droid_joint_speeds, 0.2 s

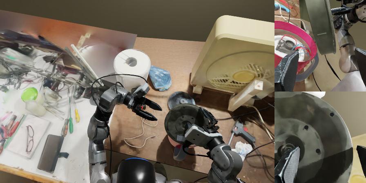R joints 8 -110 -88 -19 44 66 67, 236 -183 345, 85 33 -41, 53 -45 72, 67. L joints -107 31 -32 44 -63 73 -83, 257 -58 295, -41 -91 -5, -77 32 54, 64. Camera 41 2 937, 43 3 -90, 5 -100 0

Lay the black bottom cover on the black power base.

[-0.04, 0.05, -0.04, -0.08, -0.08, -0.05, 0.01, 0.40, -0.23, -0.15, 0.02, 0.34, 0.01, 0.13, -0.02, 0.21]
